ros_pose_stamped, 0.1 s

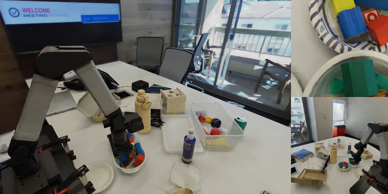R 309 -72 71, 19 32 -93, 94 -32 8, 28. Camera 55 -509 633, 58 67 -46, 75 -66 -1
pose: {position: {x: 0.3093, y: -0.0718, z: 0.0709}, orientation: {x: -0.792, y: -0.579, z: -0.176, w: 0.076}}
gripper: {position: 0.0281}

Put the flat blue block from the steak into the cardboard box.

pose: {position: {x: 0.3110, y: -0.0725, z: 0.0719}, orientation: {x: -0.792, y: -0.580, z: -0.177, w: 0.076}}
gripper: {position: 0.0198}
